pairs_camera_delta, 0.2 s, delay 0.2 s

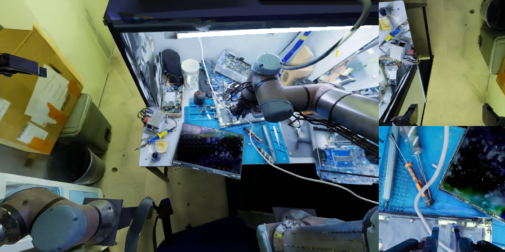R 234 -47 751, 2 42 91, -98 20 -7, 23. L -415 -138 422, 5 -7 100, -100 -5 5, 88. Camera 748, -2 -43 -90

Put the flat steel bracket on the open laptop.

R: position x=-127 y=-26 z=+42 rotation rx=-0.1 ry=-2.6 rz=-5.6 grip=-1
